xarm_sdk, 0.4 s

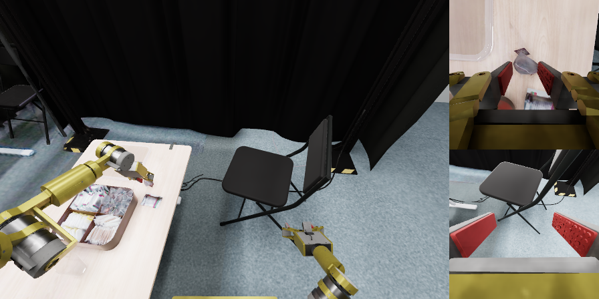R 430 -291 58, 71 -1 -70, 2 -100 4, 83. L 654 377 46, 32 -5 -94, -7 -100 3, 42. Base. Camera 60 -2 890, 69 0 -73, 0 -100 0
right.set_servo_cartesian([429.9, -291.1, 57.8, 176.6, -45.3, 3.6])
right.set_gripper_position(850)
left.set_servo_cartesian([654.2, 377.1, 46.1, 178.3, -19.1, -3.3])
left.set_gripper_position(433)
base.move(0.0, 0.0, 0.0)

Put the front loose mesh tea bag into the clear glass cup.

right.set_servo_cartesian([429.7, -291.0, 57.9, 176.6, -45.2, 3.6])
left.set_servo_cartesian([639.1, 383.2, 94.3, 175.8, -13.8, 22.7])
left.set_gripper_position(445)
